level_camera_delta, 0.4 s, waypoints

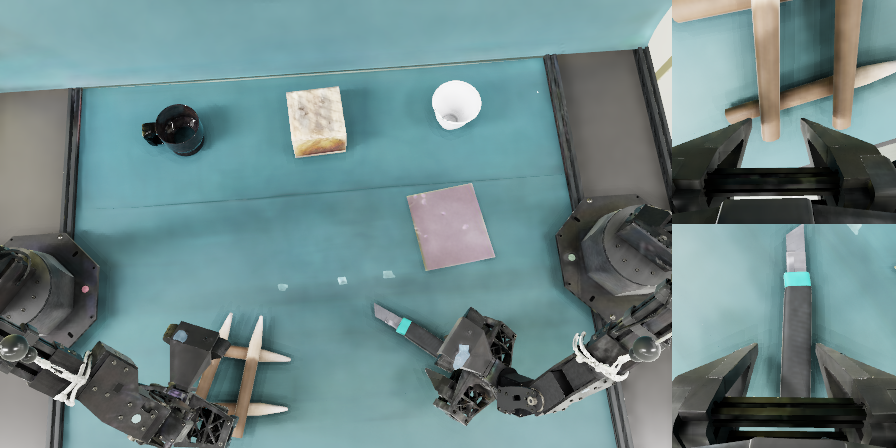R 152 943 60, -50 81 30, 55 3 84, 53. L -223 930 -29, 3 100 -2, 95 -4 -30, 46. Camera 965, -1 96 28, 100 1 0

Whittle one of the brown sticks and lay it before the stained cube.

R504506507502500498499 L494506503501502502499
